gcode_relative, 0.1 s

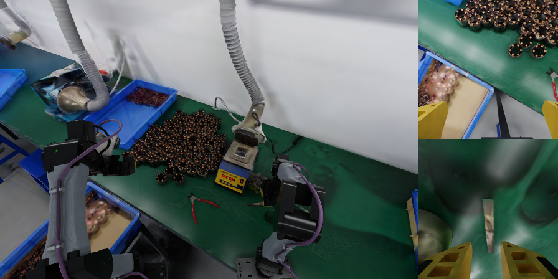R 249 -289 43, 1 16 -99, -100 2 -1, 24. L 275 274 303, 45 0 -89, -2 -100 -1, 93. Camera -116 -43 855, 67 -2 -74, -5 -100 -2

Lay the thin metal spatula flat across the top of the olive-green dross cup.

T1 G91 G1 X1.4 Y-0.1 Z-5.5 A1.1 B0.1 C-0.1 S24.8
